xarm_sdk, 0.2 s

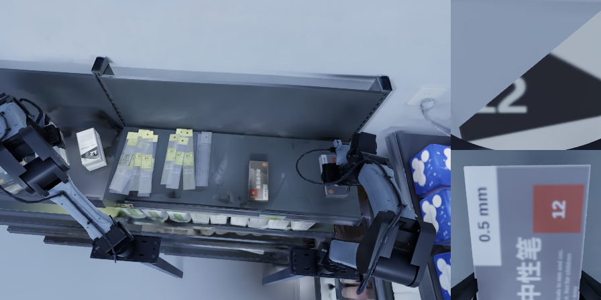R 265 -343 75, 27 3 -96, 7 -100 -1, 65. L 288 612 83, 5 2 -100, 50 -87 1, 63. Camera -114 1 930, 47 2 -88, 7 -100 1
right.set_servo_cartesian([265.4, -343.5, 74.8, -179.2, -15.7, 3.9])
right.set_gripper_position(567)
left.set_servo_cartesian([287.8, 611.8, 82.7, 179.6, -3.0, 29.8])
left.set_gripper_position(543)

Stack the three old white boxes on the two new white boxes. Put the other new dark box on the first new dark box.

right.set_servo_cartesian([255.4, -305.3, 74.1, -179.9, -14.0, 0.2])
right.set_gripper_position(349)
left.set_servo_cartesian([297.7, 575.6, 114.0, 180.1, -3.6, 29.6])
left.set_gripper_position(342)
